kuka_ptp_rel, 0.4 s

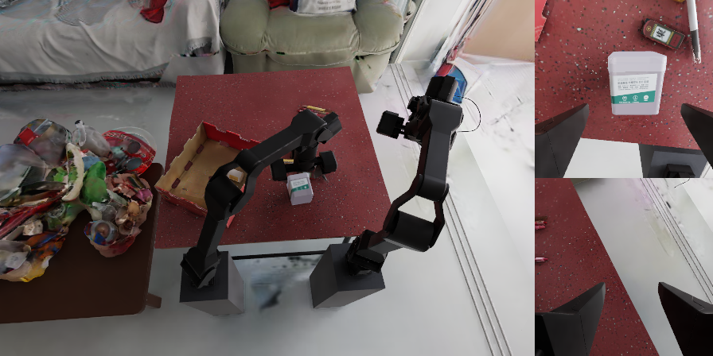R joints -27 81 78 -57 0 0, 307 -388 221, 45 -24 -86, -45 -89 1, 50. L joints -51 118 107 -79 0 -58, 244 -79 124, -1 0 -100, 11 -99 0, 86. Camera -174 43 879, 49 -2 -87, -6 -100 -1

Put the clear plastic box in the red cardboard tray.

R: PTP_REL {A1 0.49, A2 -0.02, A3 0.10, A4 -0.25, A5 0.14, A6 0.51}
R: GRIP(50.9)
L: PTP_REL {A1 0.56, A2 0.21, A3 -2.14, A4 2.41, A5 0.01, A6 0.47}
